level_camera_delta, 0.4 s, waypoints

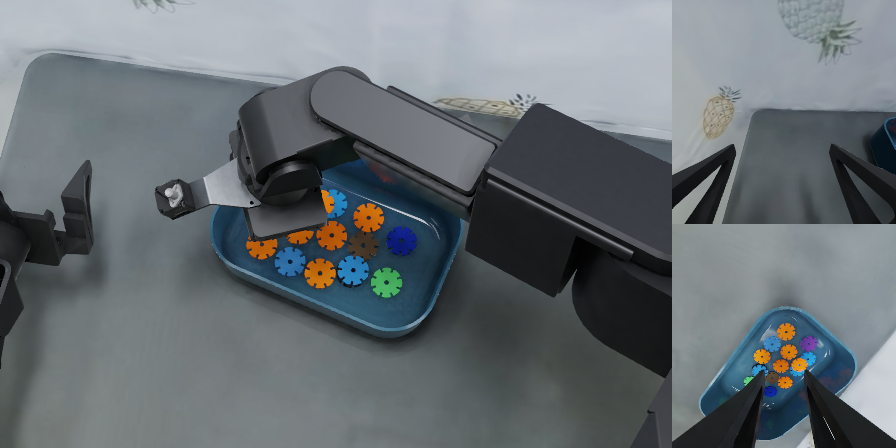R -59 924 339, -9 100 0, -27 -2 96, 40. L -289 916 382, 16 36 92, 99 -3 -15, 99. Camera 1030, 0 94 33, 100 0 0

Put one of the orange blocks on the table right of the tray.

R492545501492517529501 L500500500500500500500
